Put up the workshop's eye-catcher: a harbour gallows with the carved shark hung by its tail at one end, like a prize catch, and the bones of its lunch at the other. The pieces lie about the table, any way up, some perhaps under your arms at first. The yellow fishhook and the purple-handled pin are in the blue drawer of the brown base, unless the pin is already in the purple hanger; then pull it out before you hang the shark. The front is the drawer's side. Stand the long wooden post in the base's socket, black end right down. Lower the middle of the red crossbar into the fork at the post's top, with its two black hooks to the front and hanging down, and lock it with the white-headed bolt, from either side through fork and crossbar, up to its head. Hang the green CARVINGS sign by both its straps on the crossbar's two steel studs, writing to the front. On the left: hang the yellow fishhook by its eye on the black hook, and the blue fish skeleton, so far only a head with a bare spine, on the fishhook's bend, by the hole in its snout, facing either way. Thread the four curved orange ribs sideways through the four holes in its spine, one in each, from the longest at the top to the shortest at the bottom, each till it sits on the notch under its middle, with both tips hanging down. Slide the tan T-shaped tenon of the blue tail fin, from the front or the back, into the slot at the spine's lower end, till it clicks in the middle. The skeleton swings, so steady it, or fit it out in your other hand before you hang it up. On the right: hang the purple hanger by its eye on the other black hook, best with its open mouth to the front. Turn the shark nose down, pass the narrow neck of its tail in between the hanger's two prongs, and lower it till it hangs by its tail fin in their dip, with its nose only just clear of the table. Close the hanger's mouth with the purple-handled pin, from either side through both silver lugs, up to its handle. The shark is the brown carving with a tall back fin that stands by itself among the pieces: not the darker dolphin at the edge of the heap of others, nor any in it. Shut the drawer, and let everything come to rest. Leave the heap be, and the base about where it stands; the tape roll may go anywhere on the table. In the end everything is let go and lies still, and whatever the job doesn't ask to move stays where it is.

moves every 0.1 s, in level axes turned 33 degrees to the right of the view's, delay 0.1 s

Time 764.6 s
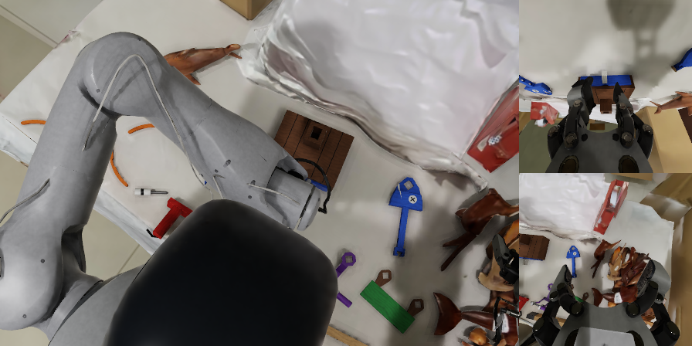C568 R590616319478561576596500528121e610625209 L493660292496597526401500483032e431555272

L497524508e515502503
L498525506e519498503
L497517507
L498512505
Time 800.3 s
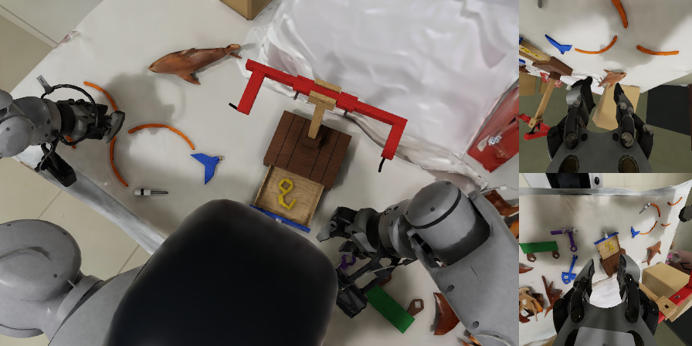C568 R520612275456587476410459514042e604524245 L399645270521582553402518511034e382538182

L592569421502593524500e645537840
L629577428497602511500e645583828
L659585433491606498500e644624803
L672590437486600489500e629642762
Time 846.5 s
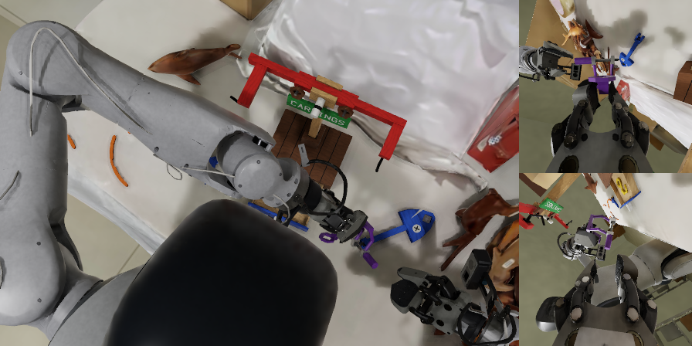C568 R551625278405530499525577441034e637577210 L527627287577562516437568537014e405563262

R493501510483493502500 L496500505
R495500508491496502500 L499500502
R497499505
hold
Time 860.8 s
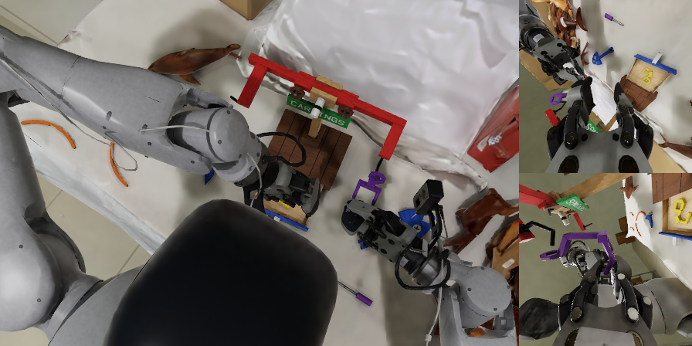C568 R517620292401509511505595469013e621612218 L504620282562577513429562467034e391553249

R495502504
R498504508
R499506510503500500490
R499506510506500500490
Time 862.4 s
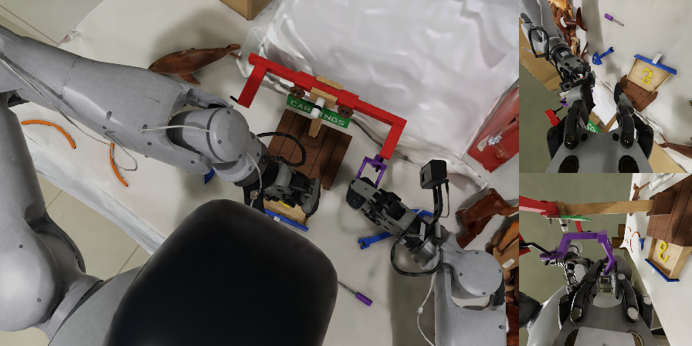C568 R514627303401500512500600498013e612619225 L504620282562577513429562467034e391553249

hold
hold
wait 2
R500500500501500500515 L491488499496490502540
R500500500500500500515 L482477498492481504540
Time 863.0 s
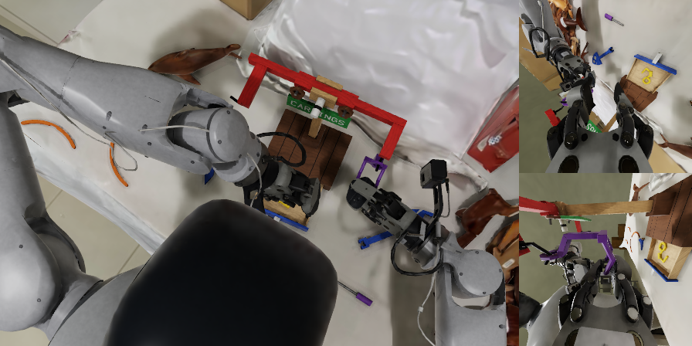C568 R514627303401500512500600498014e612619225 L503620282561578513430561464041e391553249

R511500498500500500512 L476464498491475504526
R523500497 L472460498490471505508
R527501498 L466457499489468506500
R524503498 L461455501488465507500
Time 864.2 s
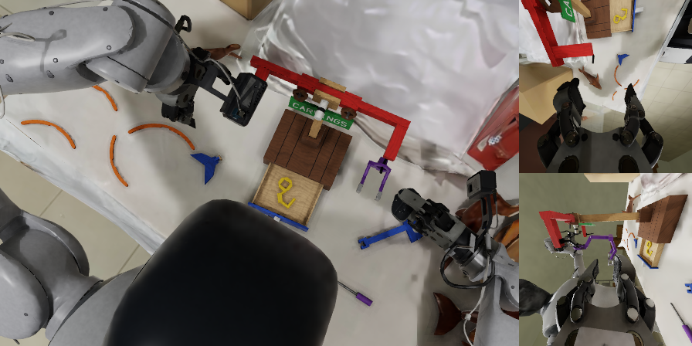C568 R534626309401502512502600499026e616614227 L447593291517597520513518402074e380542225

L447536527495489501500
L451541527494488501500
L456549525493487502500
L461554524493485503500
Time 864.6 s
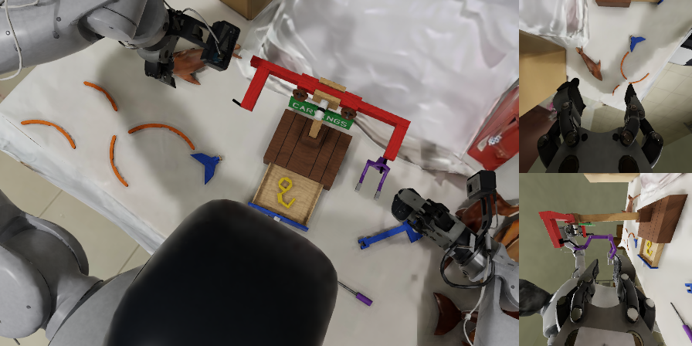C568 R534626309401502512502600499026e616614227 L426608303512598516528512405074e379547226

L470559522493485503500
L475562521493485503500
L480564518492485503500
L483565517492484503500
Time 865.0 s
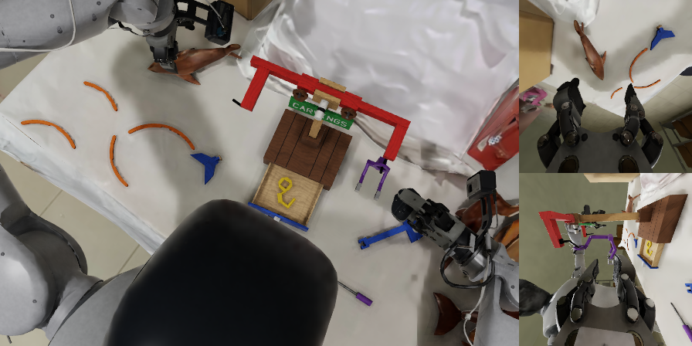C568 R534626309401502512502600499026e616614227 L414631313506599509548505413074e383551236

L486557515494486503500
L489548512494489503500
L491538510495491502500e514523521
L493533508497493502500e512524516
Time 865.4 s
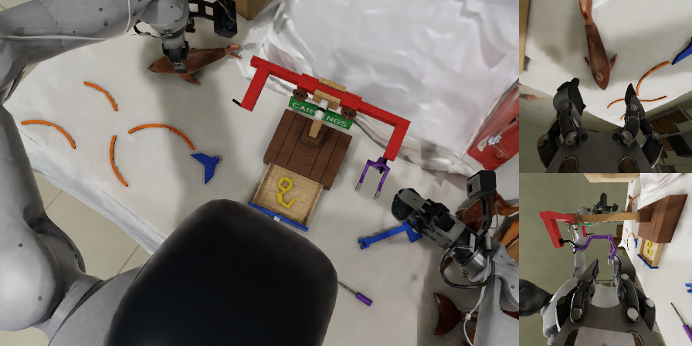C568 R534626309401502512502600499026e616614227 L409653319501600502564501423074e390557248

L496518504498496501500
L500506501
hold
hold
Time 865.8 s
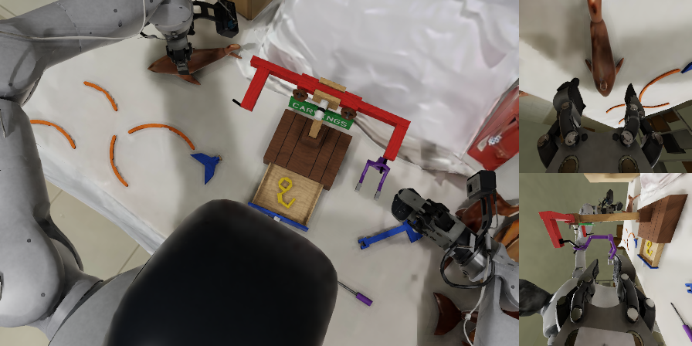C568 R534626309401502512502600499026e616614227 L407659321500600499567500426074e393562252

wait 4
L500508500
L499516500
L499522499499500499500
L498525498
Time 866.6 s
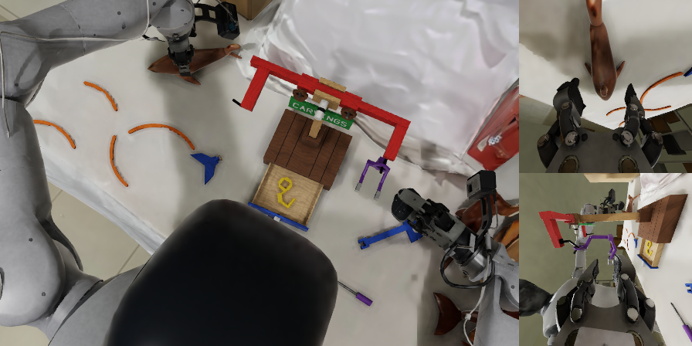C568 R534626309401502512502600499026e616614227 L408663321501600499567499426074e394564253

L498521498
L499515498
L499509499
L499507499
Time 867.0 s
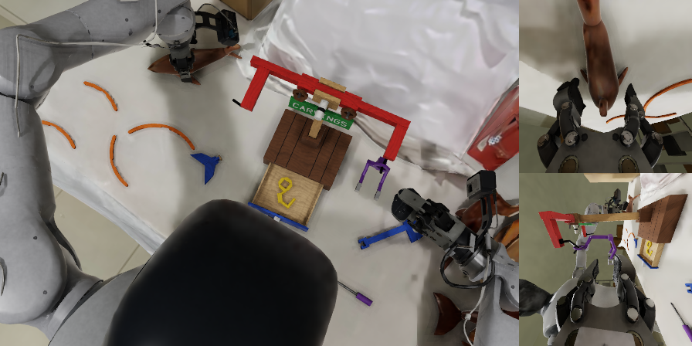C568 R534626309401502512502600499026e616614227 L407670321501600499568498426074e395567254

L499504500500499500460
L500502500500500500460
L500500500500500500460
L500500500500500500460
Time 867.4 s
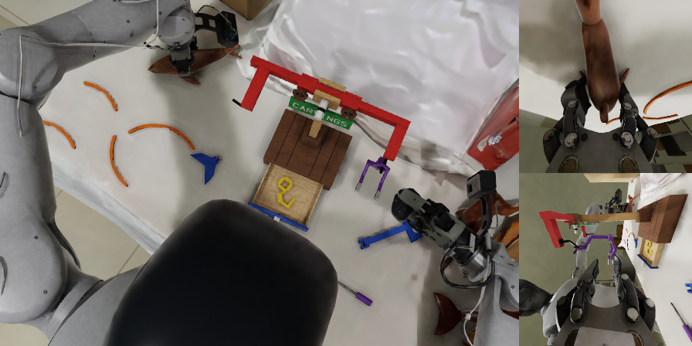C568 R534626309401502512502600499026e616614227 L407672321501600498568498427052e396568255

L500500500500500500460
L500500500500500500460
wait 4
R519497515501500499500 L503487498501500499490
R537494530 L506473496502501497490
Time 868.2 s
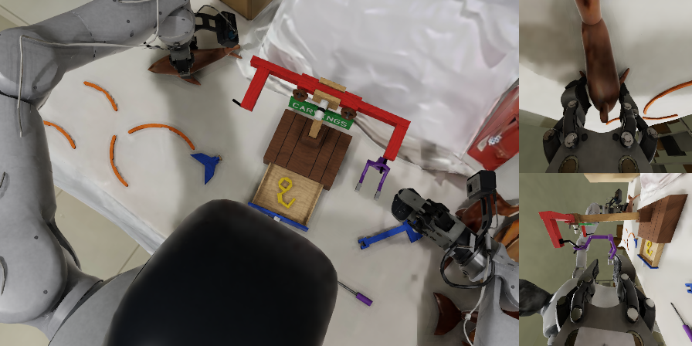C568 R535626310401502512502600498026e616614227 L408671320501600498568498426052e394567253

R528493526 L526468486510503487490
R508495511 L546470475516504478490
L556473463517505473490
L559473462518506471490
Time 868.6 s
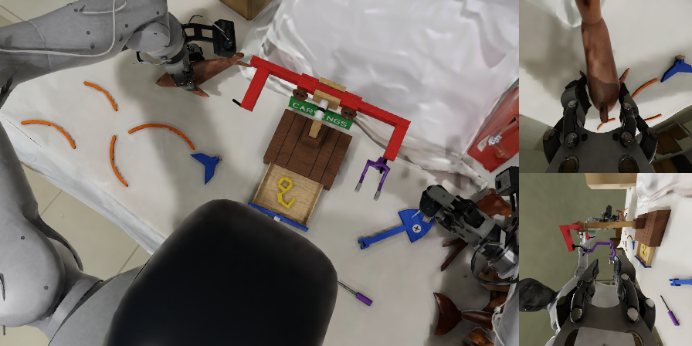C568 R543624317401503512503600499026e615612232 L421660313524596513563495423052e383563239

Re505494502 L559473461518506471490e476510439
Re505493502 L559475459518506472490e484510446
R502501500 L558476458518506472490
L558476458517506472490
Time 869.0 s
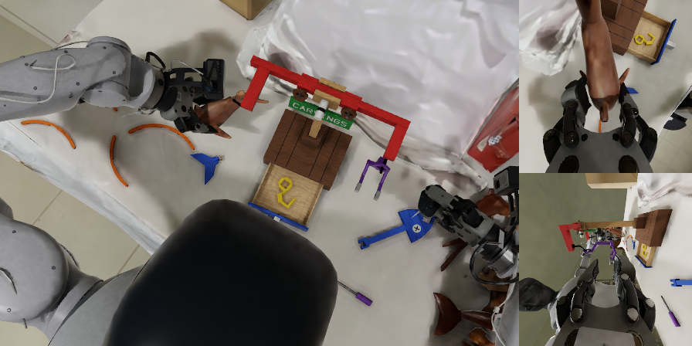C568 R543624317401502512502600499026e616611233 L446649298562571534553493415052e374565217

L558478458517506472490
L559479458516506472490
L565491475512505479490
L571501492509505485490
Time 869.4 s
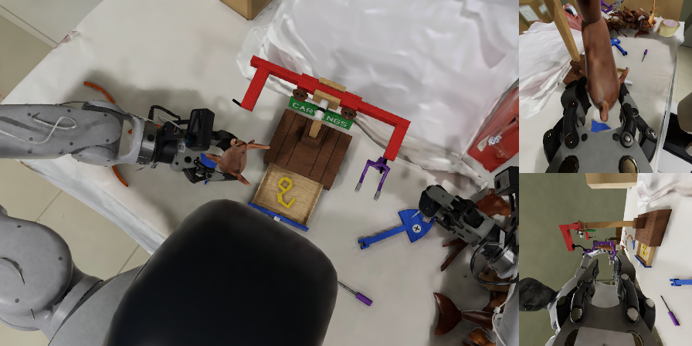C568 R543624317401503512502600499026e616610233 L471639284585531542545497411051e375569215

Re504494502 L574506506506505490490
Re504493502 L571512514504504494490e532545551
L572511519505504494490e539548543
L571511520505502493490
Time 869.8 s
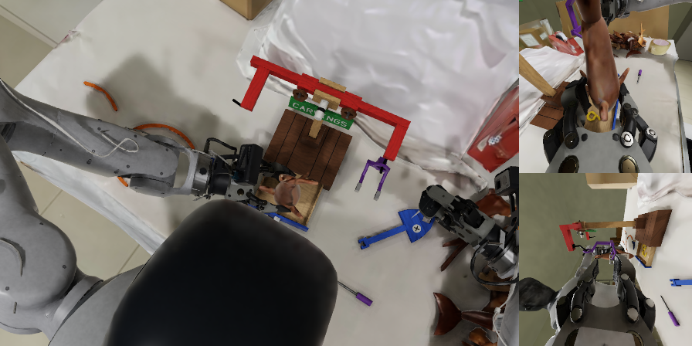C568 R543624317401502512502600499026e617609233 L500642288591515539539500408051e385583236

L561509517505502494490
L552507515504502495490
L541506514503501497490
L535504511503501497490e529522508
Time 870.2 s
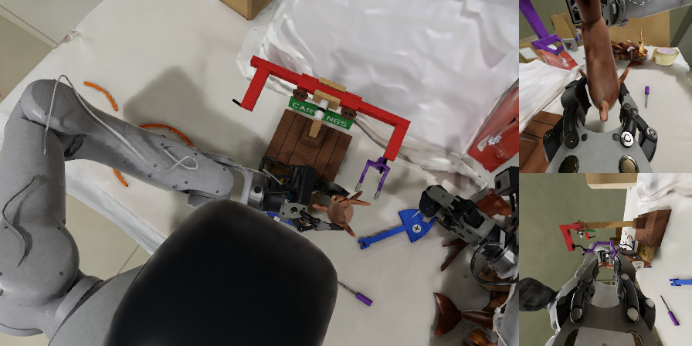C568 R543624317401503512503600499026e617609233 L524646294593506537537503407051e402598249

L518501507502500498490e515514501
L505500503
hold
L500498502
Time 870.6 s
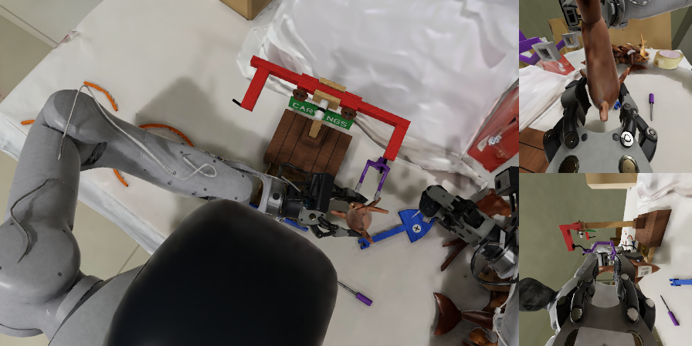C568 R543624317401503512503600499026e617609233 L530647297593504536536504407051e408602251

L500498501
L500498501
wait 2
L499501505
L498502509501499501490
L497502511
L498501512
L498500513
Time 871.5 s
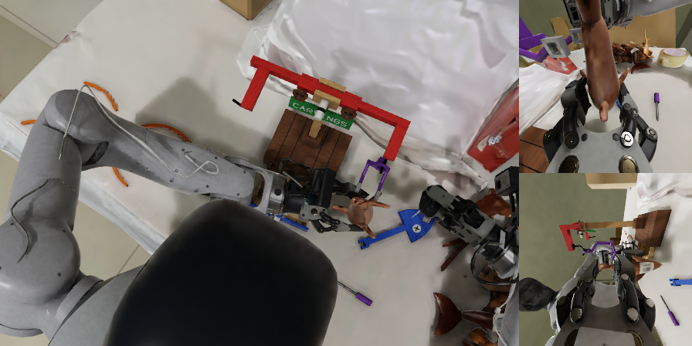C568 R543624317401503512503600499026e617609233 L529648300593505537537505407051e409602251

L499498513
L499498513
L498498513
L498500513
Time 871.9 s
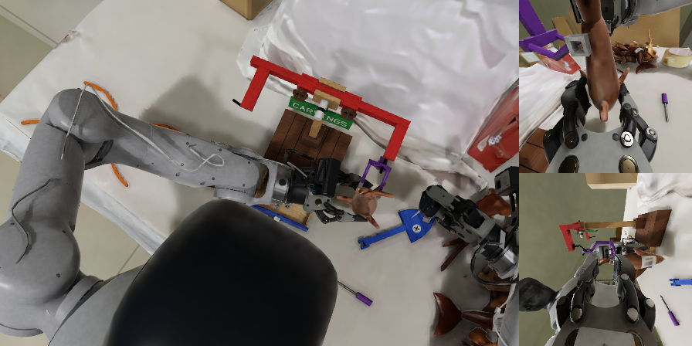C568 R543624317401503512503600499026e617609233 L529649305593505537537505407051e410602252

L499500513
L499500511
L499500510
L499500508
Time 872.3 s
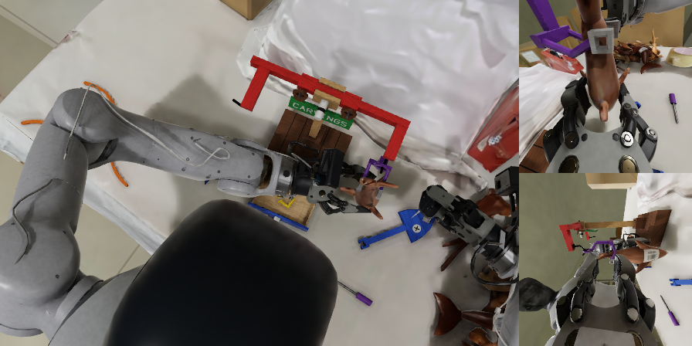C568 R543624317401503512503600499026e617609233 L528649309593505537537505407051e411602253

L499499506
L500499503
L501499502
L501498501
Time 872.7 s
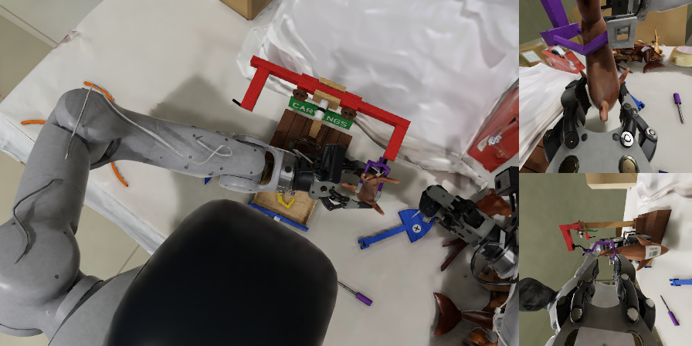C568 R543624317401503512503600499026e617609233 L528650311593505537537505407051e412602254

L500498500
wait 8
L500502501
L500504502
L499507502
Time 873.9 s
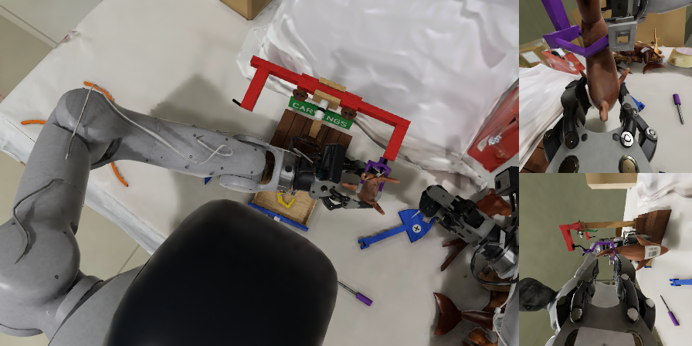C568 R543624317401503512503600499026e617609233 L528650311593504537537505407051e412602254

L499508500
L499508499
L499507498
L500505498
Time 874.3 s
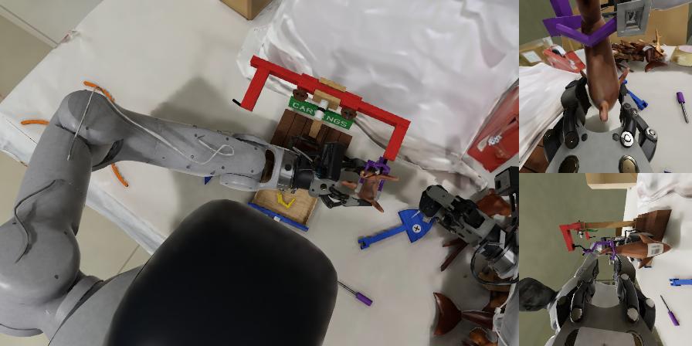C568 R543624317401503512503600499026e617609233 L527651312593504538537505407051e413603254

L501504498
L501503498
L501503498
L500502499
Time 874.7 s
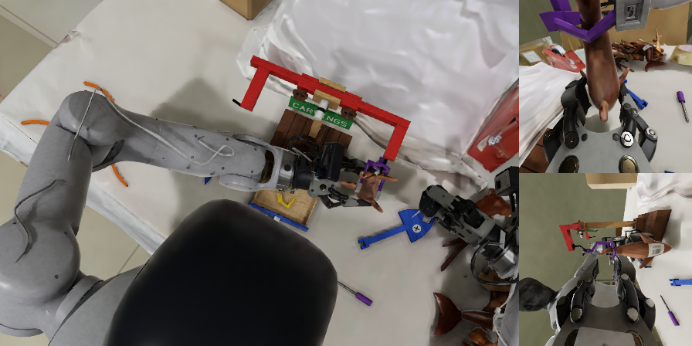C568 R543624317401503512503600499026e617609233 L527652312593504538537505407051e413603254

L500501499
hold
hold
R502508489507493492507 L500501500500500500520
R504517478515485485507 L500501500500500500520
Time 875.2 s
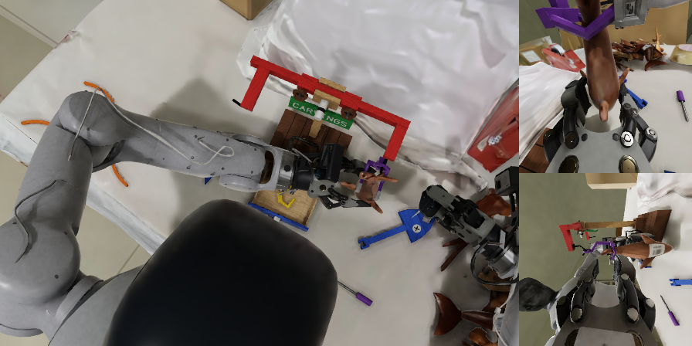C568 R543625316401505510505600501027e618608233 L527652312593504537537505407052e413603254

R507520473519482482500 L490500496500501500517
R507521472520481481500 L479500491
R507523468522478479500 L475502491
R508524465523477478500e513479500 L478501492
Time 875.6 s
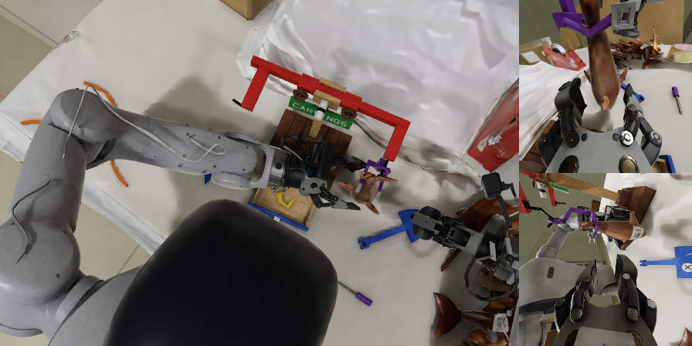C568 R546635304406532489526591533033e620604235 L522652310593504537537505407070e410602252

R508525464524476478500e517476495 L488501495
R510526463524476477500 L496501498
R509525464524476477500
R508525463524476477500
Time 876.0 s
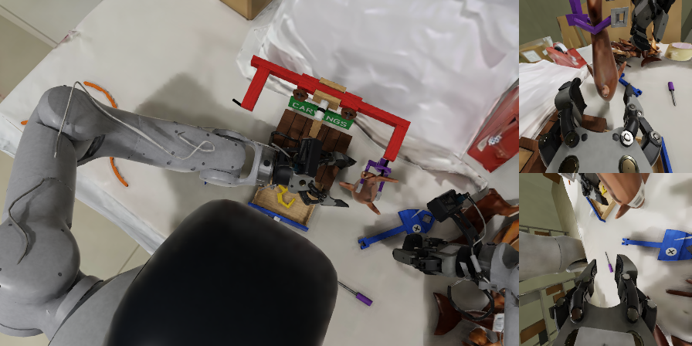C568 R550646290429567477534561572033e625597233 L518652308593504537537505407070e406601251

R507525462524476478500
R507526460523475478500e512485485
R506521466518480482500e509487489
R504515473514484486500
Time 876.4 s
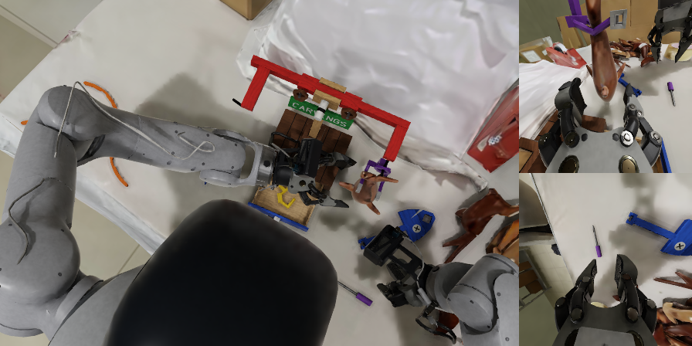C568 R553657277462592487518521596033e629592227 L518652308593504537536505407070e406601251

R504514478514486487500
R503515476513486487500
R500509483506492493500
R498503491
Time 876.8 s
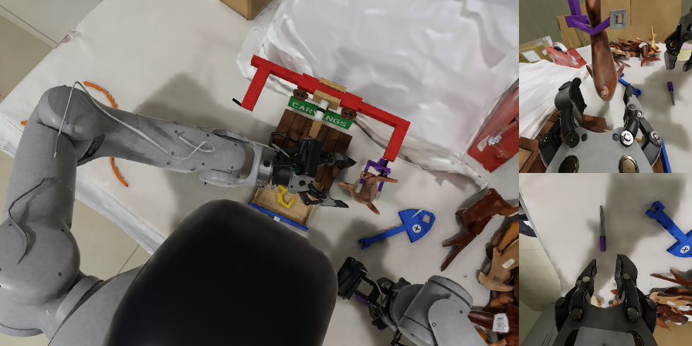C568 R555662269481598501501500600033e631591224 L518652308593504537536505407070e406601250

hold
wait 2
R497511500
R494522501500501500500
R492526499
